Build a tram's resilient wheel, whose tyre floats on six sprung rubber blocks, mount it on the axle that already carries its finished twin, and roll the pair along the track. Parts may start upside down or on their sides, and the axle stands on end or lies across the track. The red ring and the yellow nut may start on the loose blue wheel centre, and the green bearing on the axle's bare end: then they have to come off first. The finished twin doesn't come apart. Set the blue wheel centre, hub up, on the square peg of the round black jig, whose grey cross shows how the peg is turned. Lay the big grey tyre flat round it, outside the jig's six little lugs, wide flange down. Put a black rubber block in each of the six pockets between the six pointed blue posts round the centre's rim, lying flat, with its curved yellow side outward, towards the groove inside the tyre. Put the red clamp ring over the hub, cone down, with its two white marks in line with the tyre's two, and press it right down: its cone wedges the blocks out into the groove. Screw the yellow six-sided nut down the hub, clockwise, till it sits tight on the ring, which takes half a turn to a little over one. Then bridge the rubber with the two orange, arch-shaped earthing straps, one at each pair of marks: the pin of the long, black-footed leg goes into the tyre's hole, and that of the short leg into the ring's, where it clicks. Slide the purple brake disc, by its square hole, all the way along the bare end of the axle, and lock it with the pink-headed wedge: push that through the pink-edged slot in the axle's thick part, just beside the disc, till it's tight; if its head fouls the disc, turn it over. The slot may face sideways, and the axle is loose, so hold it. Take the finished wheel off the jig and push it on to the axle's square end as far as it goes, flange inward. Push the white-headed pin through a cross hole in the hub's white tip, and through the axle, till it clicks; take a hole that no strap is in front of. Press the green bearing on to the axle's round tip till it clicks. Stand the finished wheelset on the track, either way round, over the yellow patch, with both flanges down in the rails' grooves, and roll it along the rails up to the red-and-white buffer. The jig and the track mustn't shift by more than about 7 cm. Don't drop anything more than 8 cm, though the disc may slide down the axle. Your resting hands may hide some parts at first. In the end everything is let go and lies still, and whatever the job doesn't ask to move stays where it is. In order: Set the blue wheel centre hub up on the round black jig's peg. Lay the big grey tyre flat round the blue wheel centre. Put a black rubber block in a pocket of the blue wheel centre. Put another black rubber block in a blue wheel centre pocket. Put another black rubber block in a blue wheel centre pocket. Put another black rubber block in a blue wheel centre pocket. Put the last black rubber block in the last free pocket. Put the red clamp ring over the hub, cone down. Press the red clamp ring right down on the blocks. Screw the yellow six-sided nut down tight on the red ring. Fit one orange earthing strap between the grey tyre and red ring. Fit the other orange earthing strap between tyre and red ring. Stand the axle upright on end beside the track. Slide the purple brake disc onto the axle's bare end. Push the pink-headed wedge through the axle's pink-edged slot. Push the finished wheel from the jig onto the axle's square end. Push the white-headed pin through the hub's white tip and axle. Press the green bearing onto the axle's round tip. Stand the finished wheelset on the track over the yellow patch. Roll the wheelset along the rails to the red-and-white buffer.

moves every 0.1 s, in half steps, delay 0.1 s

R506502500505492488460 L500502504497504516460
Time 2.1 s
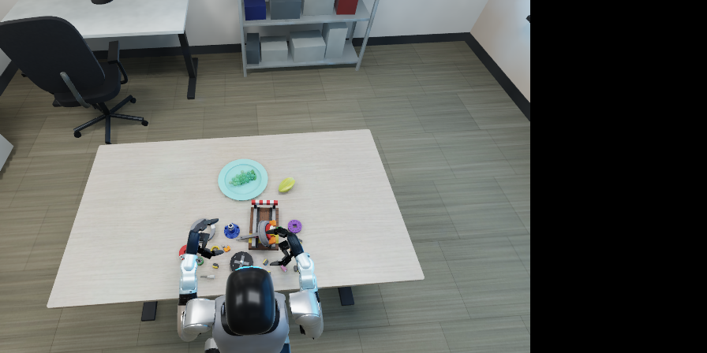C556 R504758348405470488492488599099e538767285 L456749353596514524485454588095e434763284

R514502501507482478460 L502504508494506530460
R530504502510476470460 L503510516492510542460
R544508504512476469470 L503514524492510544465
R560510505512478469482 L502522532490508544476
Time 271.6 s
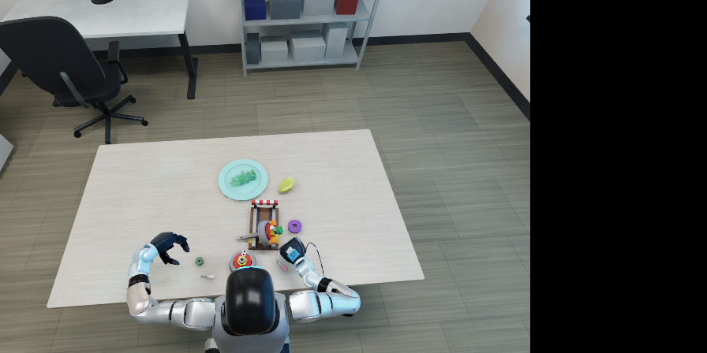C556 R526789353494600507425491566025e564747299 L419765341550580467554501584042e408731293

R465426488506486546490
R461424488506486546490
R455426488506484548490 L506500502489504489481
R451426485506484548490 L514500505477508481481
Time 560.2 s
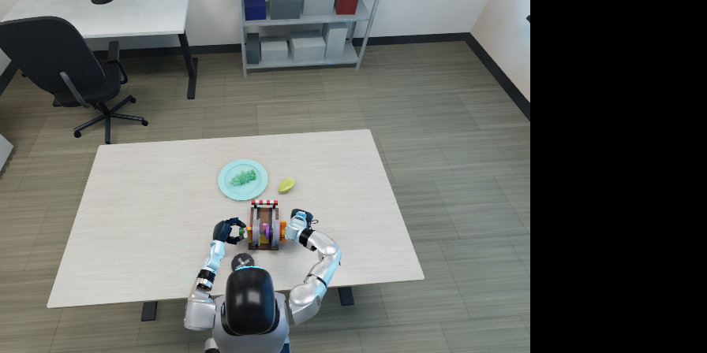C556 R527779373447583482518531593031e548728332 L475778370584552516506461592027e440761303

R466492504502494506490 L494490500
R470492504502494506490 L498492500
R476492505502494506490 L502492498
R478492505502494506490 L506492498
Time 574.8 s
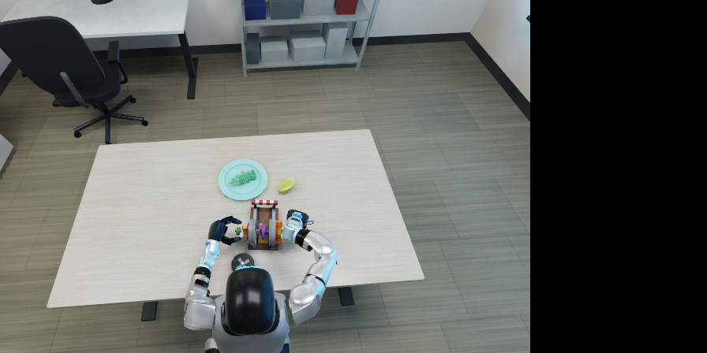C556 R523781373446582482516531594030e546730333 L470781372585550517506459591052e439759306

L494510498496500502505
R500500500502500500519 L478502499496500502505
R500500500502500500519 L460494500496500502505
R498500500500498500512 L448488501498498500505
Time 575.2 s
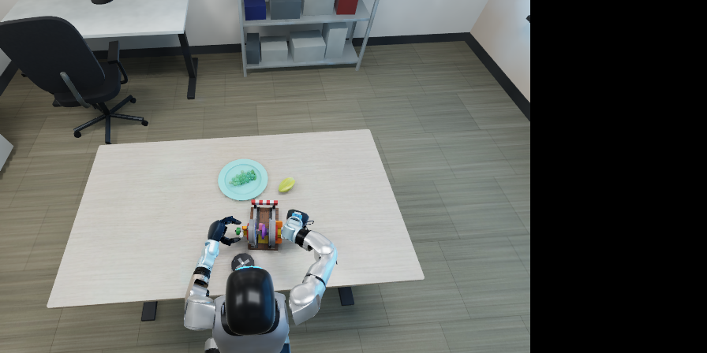C556 R522781374445582482515531594032e546730333 L469781372585551516507460591052e438759306

R512504497498502496509 L446484501498498498505
R518504497498504494507 L436484493494506506492
R516506497498504494506 L427484486487512513492
R518506497498504494505 L423480474485514517495
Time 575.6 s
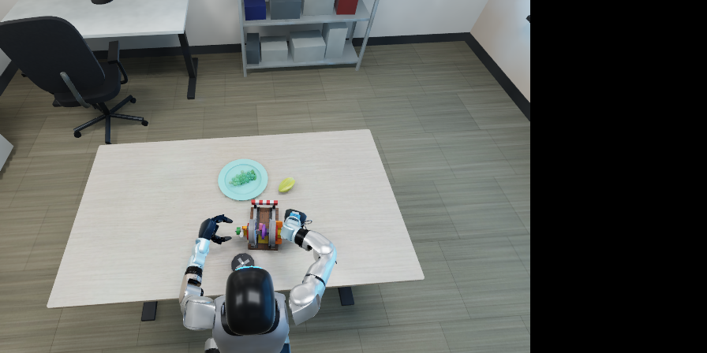C556 R521781374444581482513531594037e545730333 L459778372584553513510461591051e433757306

R518506497498504494505 L428480462485516517500
R516504497498504496505 L434480461487514515500
R518506497498504494505 L434482457487512513500
R518506497498504494500 L434480453487512511500
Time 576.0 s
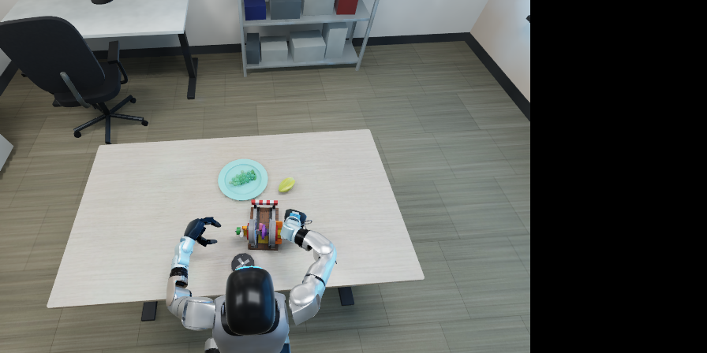C556 R521781374444581482513531594038e545730333 L447775366578563500524470592049e425753303

R518506497498504494500 L433478448489512513500
R518506497498504496500 L454484468494506508500
R518506497498504496500 L454484466494506508500
R516504497498504496500 L444482457491508510500
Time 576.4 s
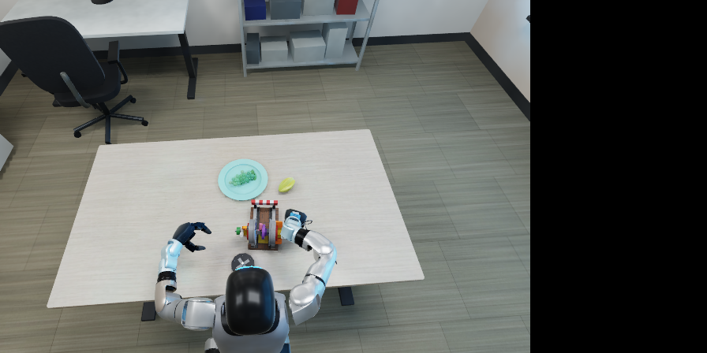C556 R521781374444581482513531594038e546730333 L438772358573568491533477592049e419749298

R516504497498504494500 L431480444489510513500
R516504497498504494500 L452482463494506508500
R514504499500504494500 L458486468494506508500
R514504499 L456488468491506510500
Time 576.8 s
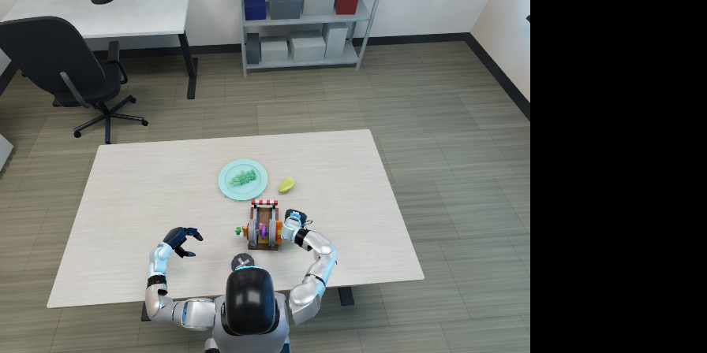C556 R521781374444581481514531594038e546730333 L431770351567572483541484590049e415745295

R514504499 L450488463491506514500
R512504499 L456488470491504510500
R512504499 L461488474494502508500
R512504499 L469490482496498506500
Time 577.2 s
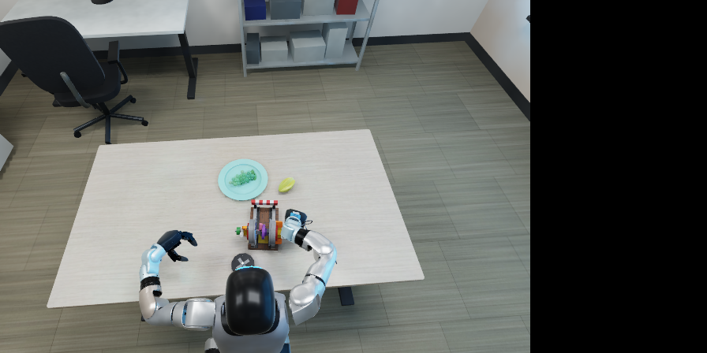C556 R521781374445581482514530594038e546730333 L425768346561576475548490587049e413742293

R512504499 L473490485494500508500
R512504499 L475492487494502508500
R512504499 L475492485493504510500
R508504498 L475492485491504510500
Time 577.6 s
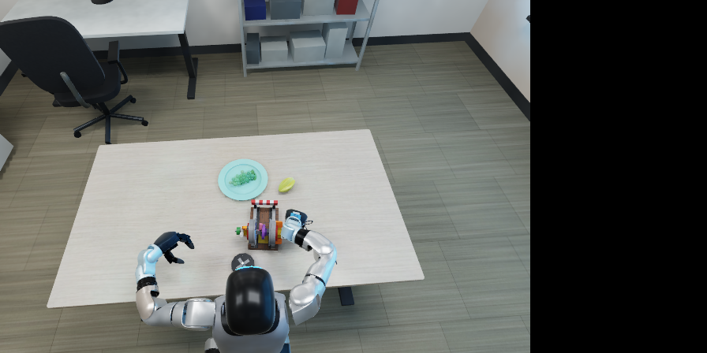C556 R522781374445582482515531594038e546730333 L423767343556577471552495586049e412741293

R506502498 L475492485491504512500
R506500500 L477492489491502510500
L480494493496498506500
L484496495
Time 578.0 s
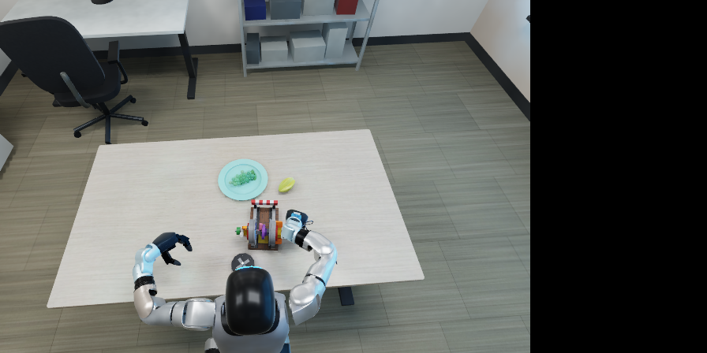C556 R523781373446582482516531594038e546730333 L421767341550579466556500583048e411739293

L486496495
L486496497498494502500
L486494499
L486494499
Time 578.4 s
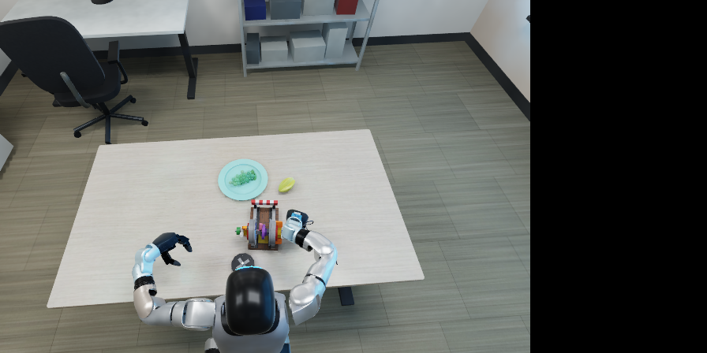C556 R523781373446582483516530594038e546730333 L421767341550579465556501583048e411739293

L486494499
L486494499
L486494499
L486494499
L490496499
L492498500
L494498498
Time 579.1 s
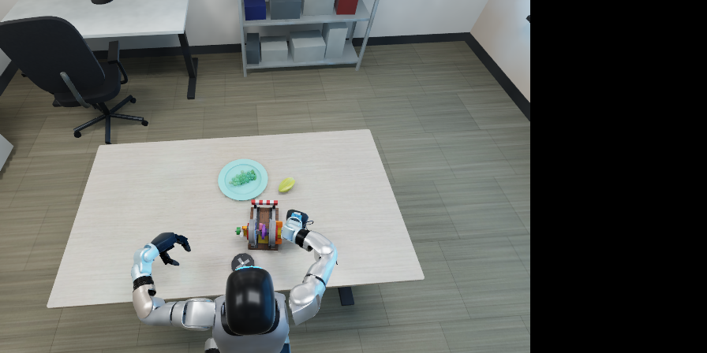C556 R523781373446582482516530594038e546730333 L420766341550580466555502584048e411739293

L496500498
hold
hold
hold
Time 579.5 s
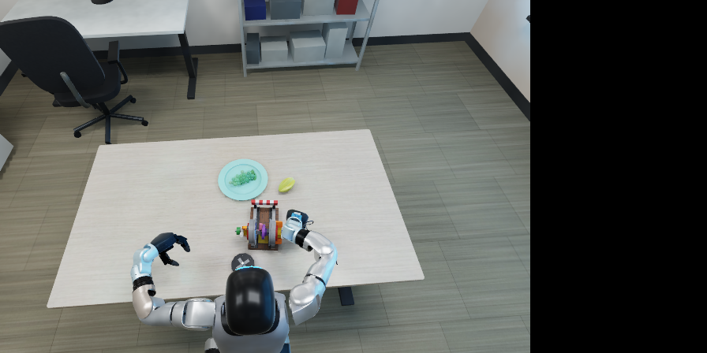C556 R523781373446582482516530594038e546730333 L419766341550579466554502584048e411738293

R497502510
R497502518504500500500
R499502526508500500500
R500500530510500501500
R500500530510500501500
